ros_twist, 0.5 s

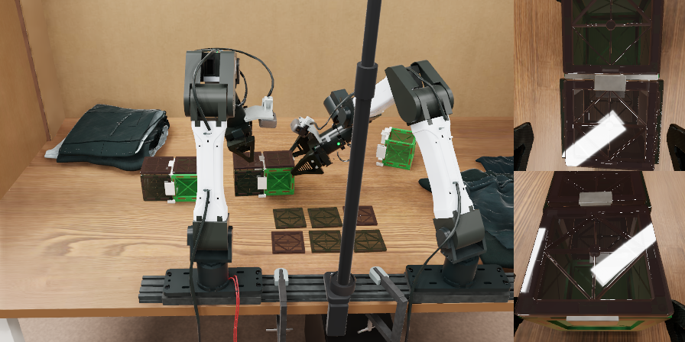R 387 62 75, -7 84 -55, 100 6 -4, 91. L 385 178 123, 9 -34 -94, -99 -7 -7, 91. Camera -862 171 862, 84 -1 -54, -1 -100 0

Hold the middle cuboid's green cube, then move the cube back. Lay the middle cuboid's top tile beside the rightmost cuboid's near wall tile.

right_twist: {linear: {x: -0.003, y: 0.016, z: -0.033}, angular: {x: 0.02, y: -0.02, z: 0.02}}
right_gripper: {position: 0.092}
left_twist: {linear: {x: -0.003, y: 0.000, z: -0.024}, angular: {x: 0.00, y: 0.06, z: 0.01}}
left_gripper: {position: 0.092}
